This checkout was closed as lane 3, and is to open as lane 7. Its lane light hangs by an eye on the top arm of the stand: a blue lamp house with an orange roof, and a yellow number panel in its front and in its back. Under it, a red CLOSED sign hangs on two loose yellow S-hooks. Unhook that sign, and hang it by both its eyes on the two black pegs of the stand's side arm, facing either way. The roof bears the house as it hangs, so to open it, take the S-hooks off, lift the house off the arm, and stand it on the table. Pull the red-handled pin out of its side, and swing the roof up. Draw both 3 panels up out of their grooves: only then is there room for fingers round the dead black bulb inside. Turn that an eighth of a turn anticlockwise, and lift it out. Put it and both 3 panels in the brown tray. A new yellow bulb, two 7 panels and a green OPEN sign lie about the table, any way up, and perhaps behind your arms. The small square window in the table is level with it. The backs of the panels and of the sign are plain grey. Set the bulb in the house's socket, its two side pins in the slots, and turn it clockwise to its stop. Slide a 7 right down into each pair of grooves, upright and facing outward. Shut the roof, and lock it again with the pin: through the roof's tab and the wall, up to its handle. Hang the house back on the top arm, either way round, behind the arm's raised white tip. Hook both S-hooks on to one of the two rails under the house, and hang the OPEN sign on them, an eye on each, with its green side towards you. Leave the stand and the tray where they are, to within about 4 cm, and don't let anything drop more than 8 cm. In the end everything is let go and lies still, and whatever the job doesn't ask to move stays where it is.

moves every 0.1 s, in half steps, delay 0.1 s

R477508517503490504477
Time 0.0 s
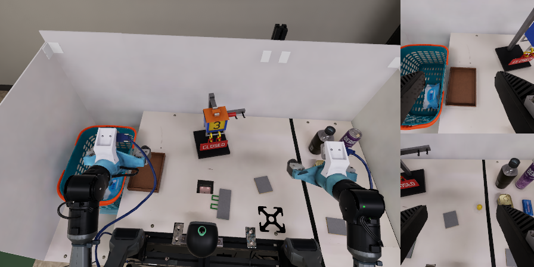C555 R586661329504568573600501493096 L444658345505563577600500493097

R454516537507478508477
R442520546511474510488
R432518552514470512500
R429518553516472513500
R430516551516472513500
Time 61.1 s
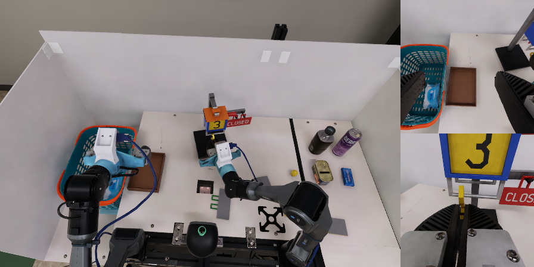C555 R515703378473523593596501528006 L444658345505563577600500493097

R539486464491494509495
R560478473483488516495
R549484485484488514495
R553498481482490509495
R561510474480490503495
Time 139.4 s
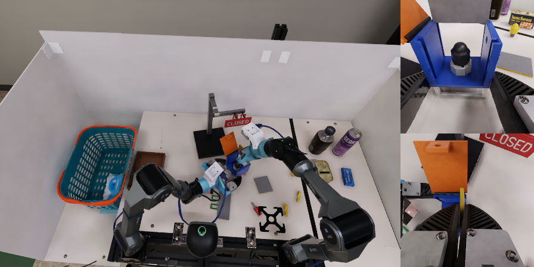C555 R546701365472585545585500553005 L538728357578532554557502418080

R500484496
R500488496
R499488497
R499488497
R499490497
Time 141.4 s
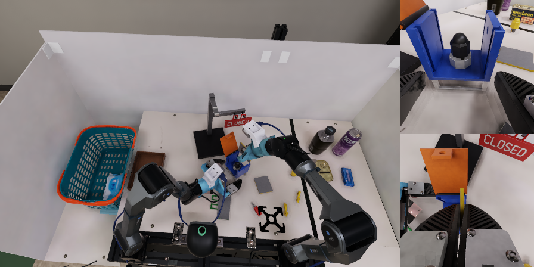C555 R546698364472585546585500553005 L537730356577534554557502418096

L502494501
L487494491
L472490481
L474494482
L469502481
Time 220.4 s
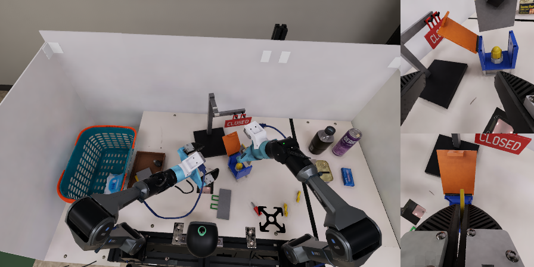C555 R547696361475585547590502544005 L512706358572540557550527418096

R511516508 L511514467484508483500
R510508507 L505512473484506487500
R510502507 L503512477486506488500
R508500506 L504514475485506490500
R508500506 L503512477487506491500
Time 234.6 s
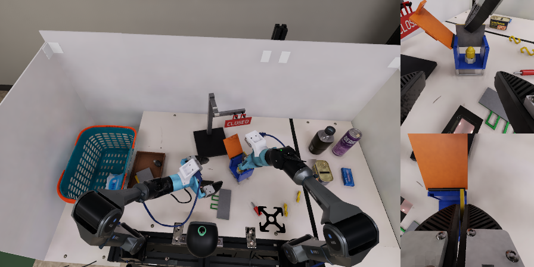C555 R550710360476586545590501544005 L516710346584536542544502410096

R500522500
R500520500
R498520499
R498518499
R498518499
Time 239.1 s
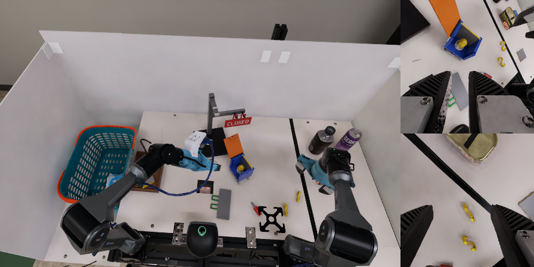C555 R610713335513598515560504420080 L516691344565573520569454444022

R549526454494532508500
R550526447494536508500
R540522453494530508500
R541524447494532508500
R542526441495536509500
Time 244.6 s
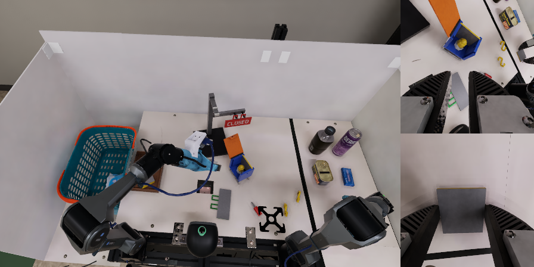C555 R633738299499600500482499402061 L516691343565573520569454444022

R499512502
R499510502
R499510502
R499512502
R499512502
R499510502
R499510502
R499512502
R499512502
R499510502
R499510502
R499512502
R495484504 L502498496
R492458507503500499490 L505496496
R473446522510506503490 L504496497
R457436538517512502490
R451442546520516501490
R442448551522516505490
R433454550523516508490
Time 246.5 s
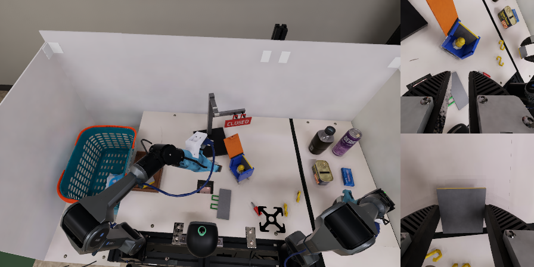C555 R628730304499600508475507403061 L517691343566573520568453444022

R427454549525516509490
R442464537520512506490
R440464536520510508490
R433462537522508509490
R424458541525510513490
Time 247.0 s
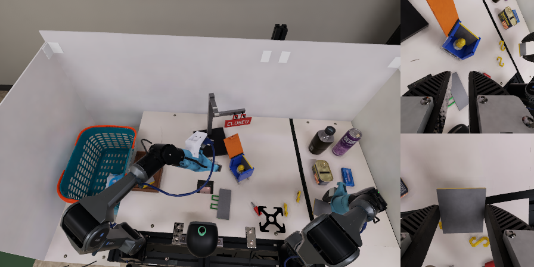C555 R616723313497597523464520409061 L517691343565573520569454444022

R438466533519506510490
R438466533519506512490
R431466536522504514490
R421462542526504516490
R438468533520502513490
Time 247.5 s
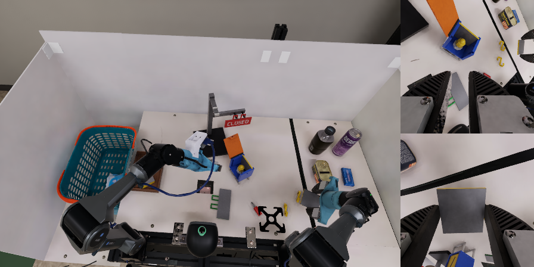C555 R604717320491593537457530415061 L517691343565573520569454444022

R437470534518500514490
R430470538519498515490
R419466543522498518490
R437470534519498515490
R437468530518498516490
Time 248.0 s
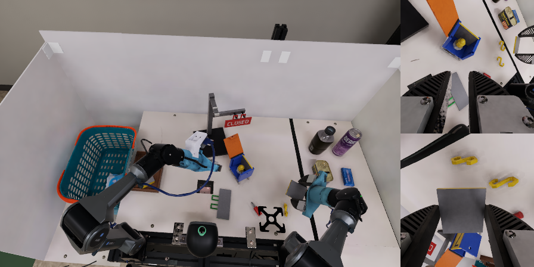C555 R590712327481586548452535419061 L517691343565573520569454444022

R430466531520496517490
R419462534520496522490
R439468526517498516490
R440470525515498519490
R430470526516496522490
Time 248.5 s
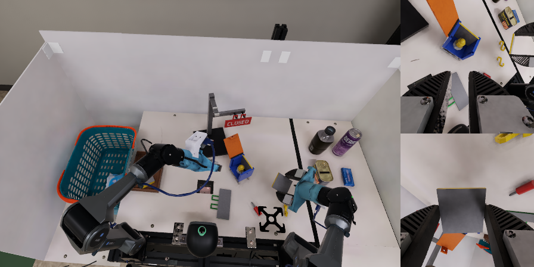C555 R577708332470578555449536422061 L517691343565573520569454444022

R417468529516494526490
R438472524512496520490
R436470518510498523490
R427468514508498527490
R415466512508496531490
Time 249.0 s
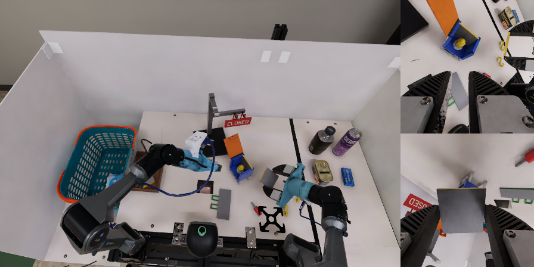C555 R564704336457569559445532423061 L517691343566573520569454444022

R410464504505496534490
R415464498503496533490
R423466496502498530490
R446470496501498523490
R455474495500498521490
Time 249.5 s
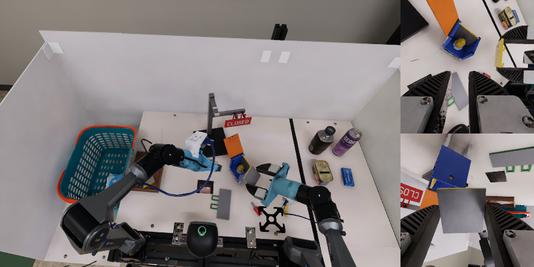C555 R547700336442558557442520421061 L517691343566573520569454444022

R459476492500498518490
R462478491501498516490
R466480491499498515490
R472480492501498512490
R475480491501498512490
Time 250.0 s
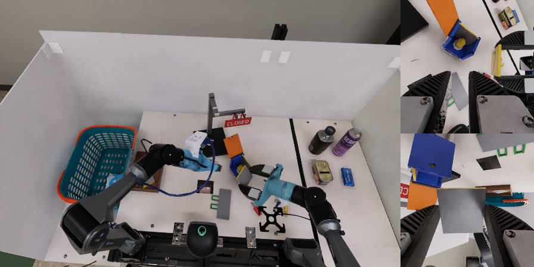C555 R541698335436554555441511420061 L517691343566573520569454444022

R477480492502500510490
R479480493502498510490
R478480495502498510490
R484482496503498508490
R488486496503500506490
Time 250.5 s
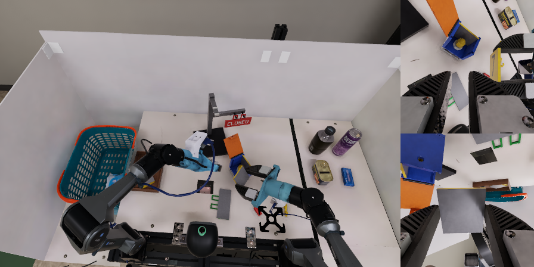C555 R537697334434551554440507420061 L517691343566573520569454444022

R492488498
R492486498
R494484499
R495484497
R495486497
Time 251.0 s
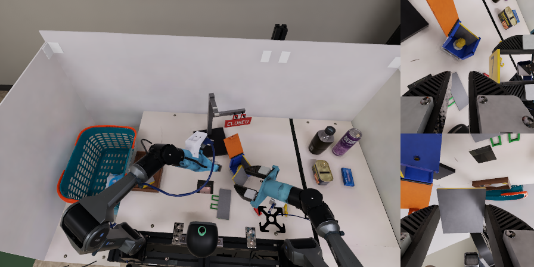C555 R537697334433550555440507421061 L517691343566573520569454444022

R496490498
R496494498
R498496499
R498496499
hold
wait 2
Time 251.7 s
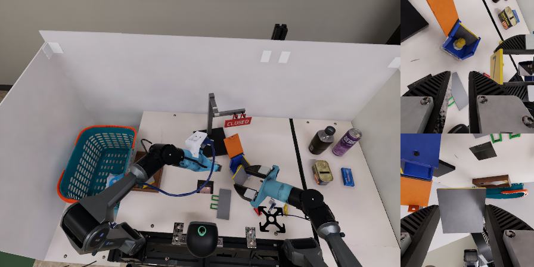C555 R536696334433549556440507421061 L517691343566573520569454444022

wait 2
L524490485
L541482474
L550480470
L533488484
L528496490
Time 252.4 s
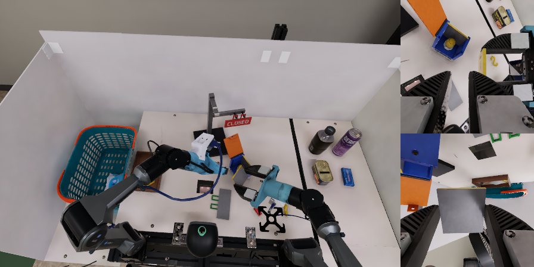C555 R536696334432549555440507420061 L523687338566572520568454443022

L527500492
L528500490
L524500492
L521502495
L518504496
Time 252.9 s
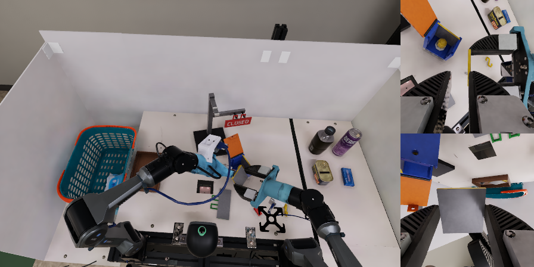C555 R536696334432549555440507420061 L527685335566572520569454444022

L518504496
L518504496
L517504498
L513504500
L509506505
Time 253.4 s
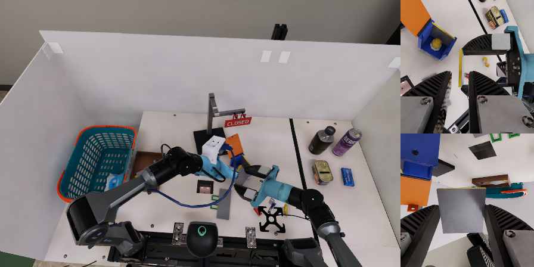C555 R536696334432549555440507420061 L530684334566573521569454444022

L506508505
L504510505
L504510505
L504510505
L503508504
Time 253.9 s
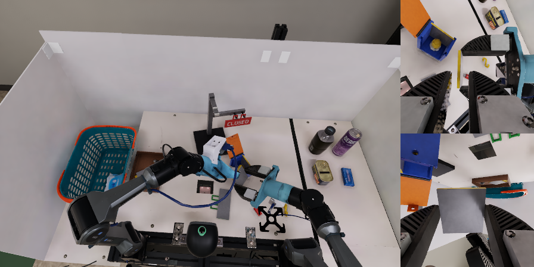C555 R536696334432549555440507420061 L531684334565573521569454444022

L503504504
L502502501
hold
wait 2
L507510504498502499500
L512520507499504497500
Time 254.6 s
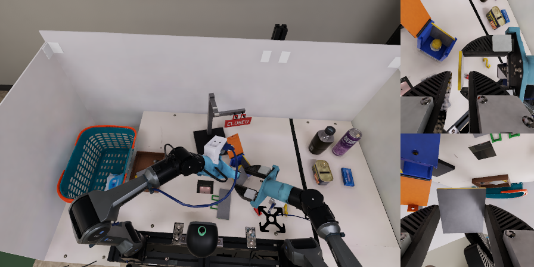C555 R536696334432549555440507420061 L531685334565573521569454444022

L511518506
L512520504
L511520506
L511522506
L511522506
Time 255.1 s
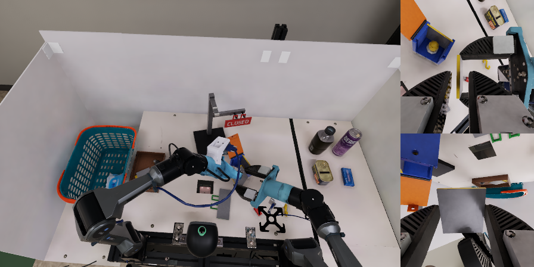C555 R536696334432549555440507420061 L534688335566572520567454442022

L508516502
L507516499
L507516499
L510516498
L506514497
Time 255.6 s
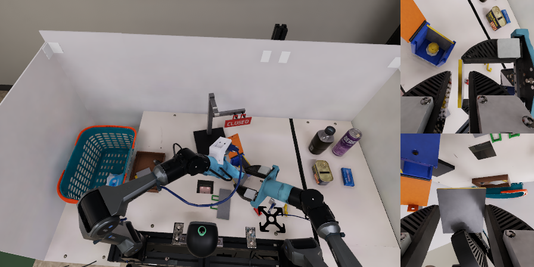C555 R536696334432549555440507420061 L536690337566572520568454443022

L503510495
L501506494499502502478
L500506496499502502478
L500506496497502501492
L497506496
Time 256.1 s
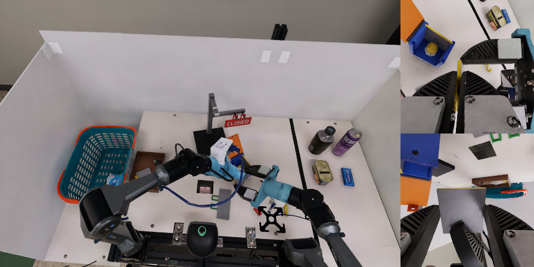C555 R536696334433549555440507420061 L537691337566572520568454443005

L497506496
L499506497
L499506497
L497504496
L499504497
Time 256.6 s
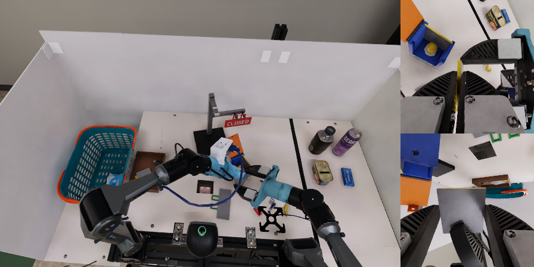C555 R536696334433549555440507421061 L537691337567572520568453443005

L499504497
L499504497
L499504497
L499504497
L499504497
L499504497
L499504497
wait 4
R499500502500498500517
R499500502500498500517
R500500500500498500514
L502488505500496496496
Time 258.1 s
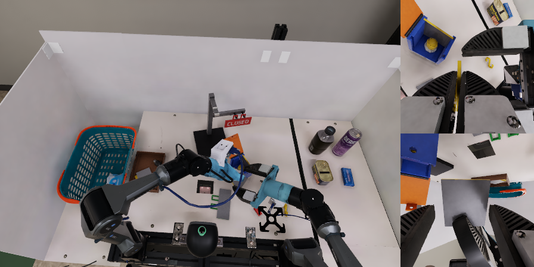C555 R536695333432548555441507420076 L536694335565574517567455442005

R504504502 L505478512502494492496
R503504504 L505478512504494493496
L503480511503494495496
L503482508503496495496
L502486505
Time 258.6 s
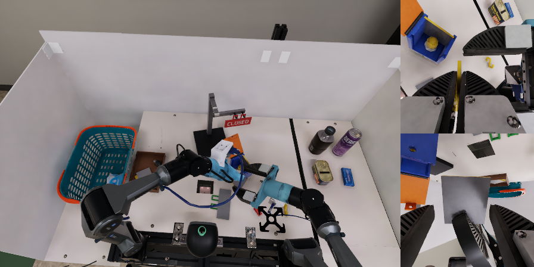C555 R536695333431548555441508419076 L537694335565574518568454443005

L501490503
L501494503
hold
hold
hold
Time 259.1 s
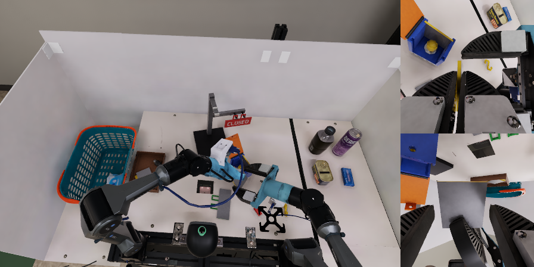C555 R536695333431548555441507419076 L537692336566573519568454443005

hold
R522486484
R542472468
R539472460
R515466467501482494460 L475492509511504501496
R499462481502472488460 L452486518522508505496
R481462501507464483460 L429484524534512509496
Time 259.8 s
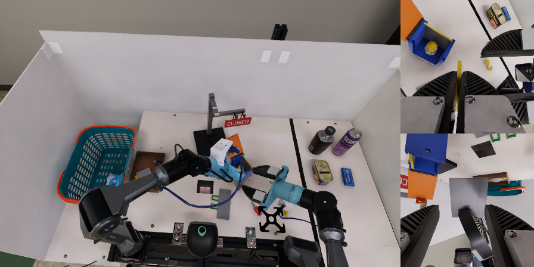C555 R542690331432548555442509419053 L536691336566572520566456440005

R471468516508462481477 L416488526539514512496
R473482513506468485490 L434498517528510510496
R466486518508468484500 L433500515529510513496
R457486525512464481500 L426500515531512514496
R465490520510472485500 L440504511525510513496
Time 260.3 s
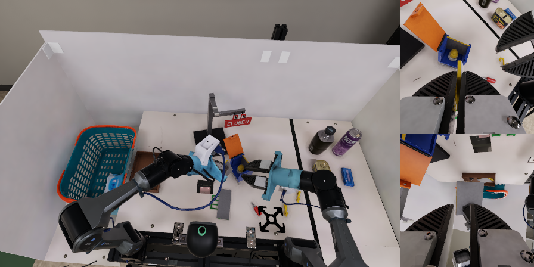C555 R537683334425553541463517409021 L522686340565569532562475426005

R459492526513470484500 L436504509528510515496
R447492528514466482500 L427508505529510518496
R430492531516460482500 L416510505536512521496
R422496531518460482500 L414510504537512524496
R444500520514470487500 L438512501525510518496
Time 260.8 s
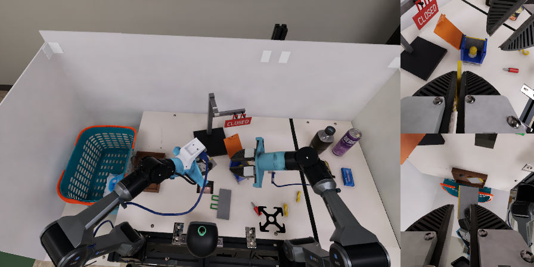C555 R526682341423558526488527405021 L507685342563565543557501418005

R442502517515472488500 L444516500522508518496
R433504515515470488500 L441518496523508521496
R436504514515472488500 L447518493519508519496
R432508509516472490500 L446520494521508520496
R429508506516472490500 L446522494521508520496
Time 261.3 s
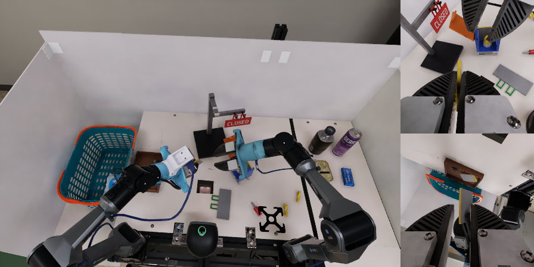C555 R512683345422561515509535407021 L496685343559562552549524416005

R427510505516472490500 L447522493518506521496
R453506503513480493500 L465520493510504515496
R460506499512484495500 L471520494507502513496
R462504496512486495500 L474520493505502512496
R461504497512486495500 L476520494505502512496
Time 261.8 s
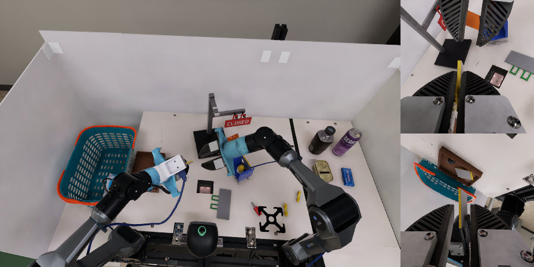C555 R501685346423563508524541412021 L488686342555560558542540419005

R466504496511486497500 L478520495505502512496
R472504497509488496500 L480520494502502510496
R479502498509490496500 L482520495501500507496
R480500496508492497500 L484520496501500507496
R481500497508492497500 L488520493
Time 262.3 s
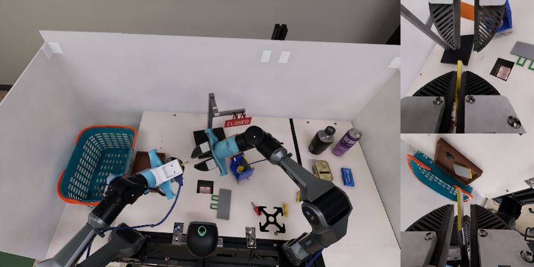C555 R495686345424564505532544416021 L484687342553559561538548421005

R481500497508492497500 L488518496500500504496
R483500498506492497500 L488516496500500504496
R488498498506494497500 L491516495
R494498499505496498500 L495514497
R497498496 L497514496495498502496
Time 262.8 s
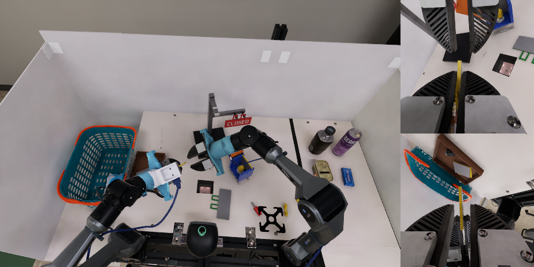C555 R492687345424565503535545418021 L482687341552559562535552422005

R497498496 L500514496494498499496
R497498496 L499514497494498499496
R497498496 L499512497494498499496
L500510496
L501508498
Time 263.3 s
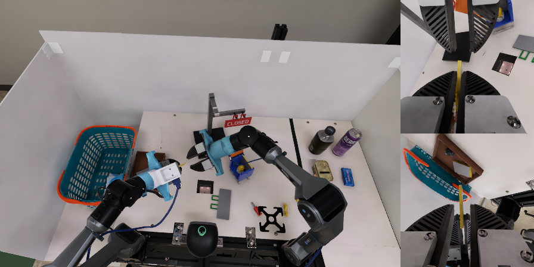C555 R491687345424565503536546419021 L482688341551559562536551422005

L501508498
L500504500
hold
hold
hold
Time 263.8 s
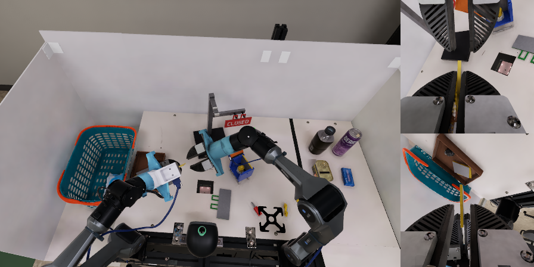C555 R491687345424565503536546419021 L482689341551560562537550421005

R488506501
R478514502503500499500
R478514502
R479520505
R481522506
R482522504
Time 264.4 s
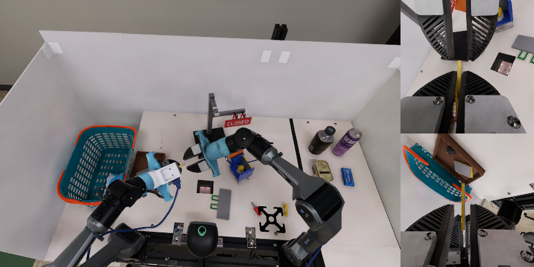C555 R488689345424565504537548420021 L482689341551560562537550421005

R483520502
R487516502
R487516502
R487516502
R486516501
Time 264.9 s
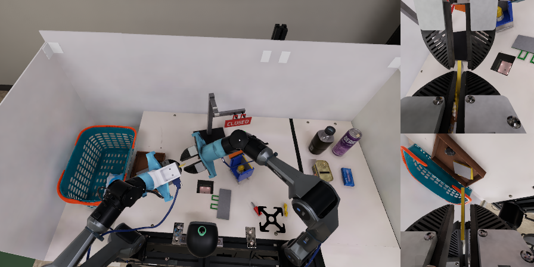C555 R485691345425566505537548420021 L482689341551560562537550421005

R490512502
R493508501
R495504502499502502479
R496504503497502501479
R497504501497502501492
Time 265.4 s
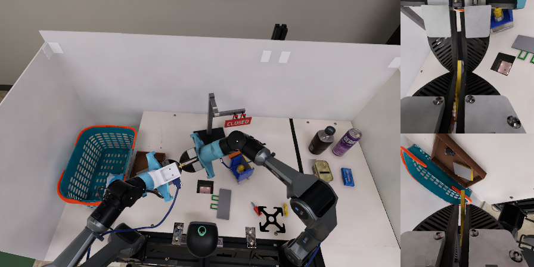C555 R484693345425566505537548421006 L482689341551560562537550421005

R497504501
R497504501
R497504501
R497504501
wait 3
L501498498500500500517
L501498498500502500517
L501500498500502500512
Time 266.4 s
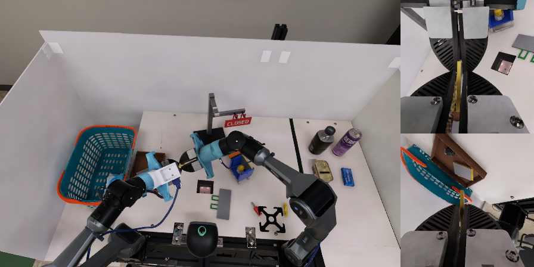C555 R483693346425566505536548420004 L482689341551560562537550421014

R504498497 L499502502
R503498495 L497502501
R503498495 L497502501
R503498495
R502496496
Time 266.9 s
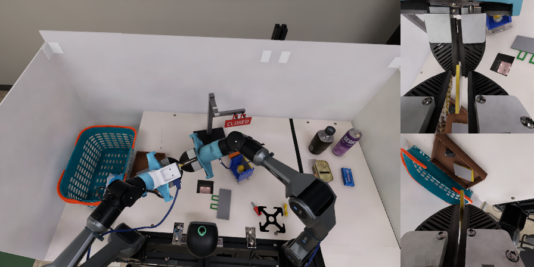C555 R483694346425566505536548420005 L482688341552560561536550421020

R502496496
R502496496
R502496496
R501496498
hold
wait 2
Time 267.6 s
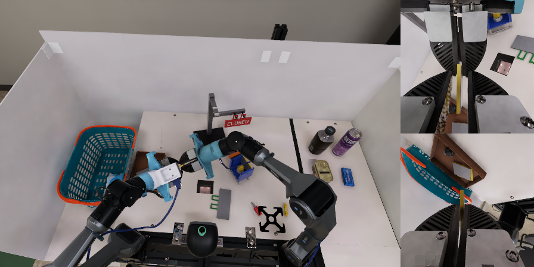C555 R483693345425566505536547420005 L482688341552560561536550421020

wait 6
R512492507511494497496
R523486512522488493496
R532478517531482489496 L481482485500498500500
R542476524536480487496 L462466469498496499500
R536482521530484491496 L463468467
R542482522532482487496 L473484504497488496540
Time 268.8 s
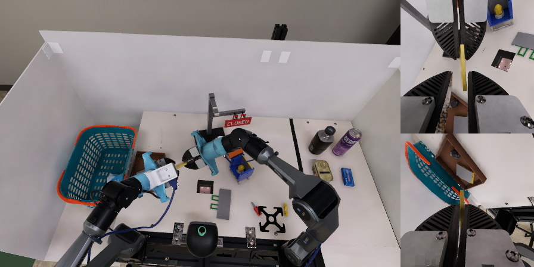C555 R487690347427568507545556431005 L478686339550561562537550422020

R549482523535480485496 L479502543499476493540
R539486520527486487496 L487506543499478493540
R536486521524488488496 L492516559502476492540
R537486520525488486496 L499526570504476493531
R542484522528486485496 L502532582506474489515
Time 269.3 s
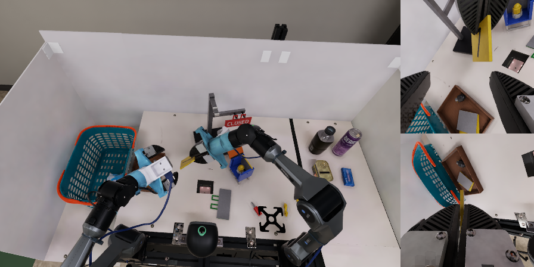C555 R494686350431571512556563447005 L474684345543558569549550428088

R546482524531486485496 L520534583508478484500
R546480524529486484496 L536534578510484481500
R547480522529486484496 L546534572511488479500
R549480523528486481496 L562534550509498475500
R550480524528486481496 L576534531506508471500
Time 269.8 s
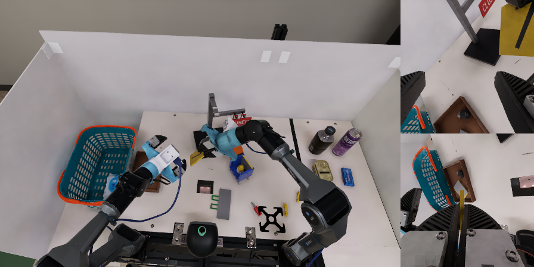C555 R502683353436575518567566465005 L479692362538550578562548438096

R553480523528486481496 L586534518504514471500
R556482523529486479496 L586532500500518470500
R558482524530486477496 L585534484495522470500
R552484521527488478496 L579532474492524473500
R550496517526488477496 L579534462489526474500
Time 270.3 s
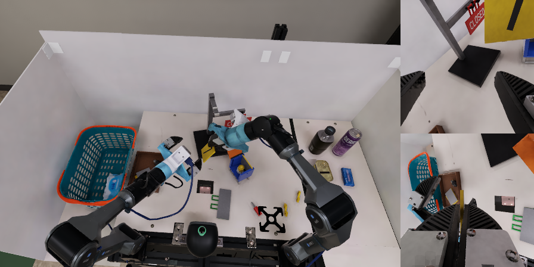C555 R512679357444578526578561484005 L494699364553542574564538433096

R550510513526486476496 L577534452486526475500
R543516509521488477496 L567532454487524477500
R548514512522488475496 L562532447483524477500
R552506518526488473496 L561532440480526478500
R547502518524488476496 L552528444481522481500
